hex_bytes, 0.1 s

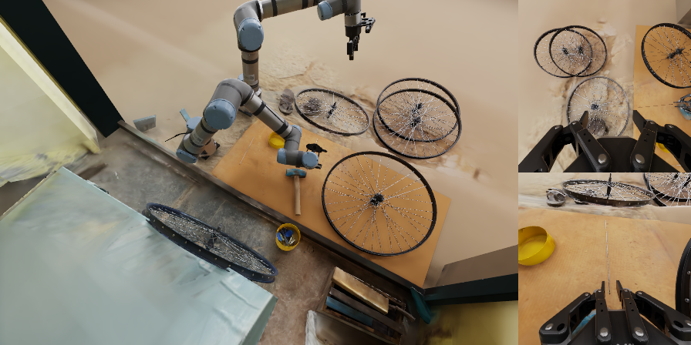R 294 1199 762, 19 86 47, 93 0 -37, 27. L 512 814 1210, 31 94 -15, -44 0 -90, 87. Camera 1251, 0 86 51, 100 0 0

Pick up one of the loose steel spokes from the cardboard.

800800800800800800B3E8008027FB80080080000C
